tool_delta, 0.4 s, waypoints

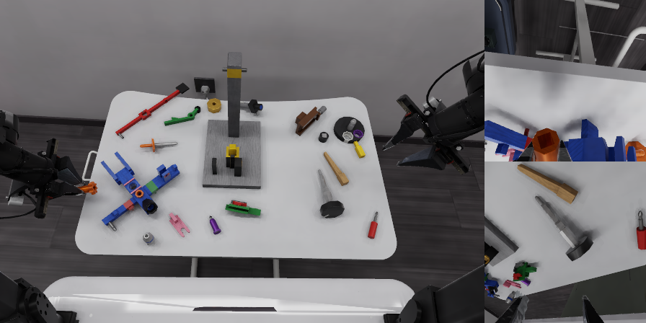R 310 513 303, -44 90 2, 67 34 -66, 38. L -337 639 277, 40 92 5, -14 0 99, 17. Camera 700, 3 88 48, 100 -3 0

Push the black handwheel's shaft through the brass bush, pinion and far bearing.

R477511533498518477510 L500500500500500500483
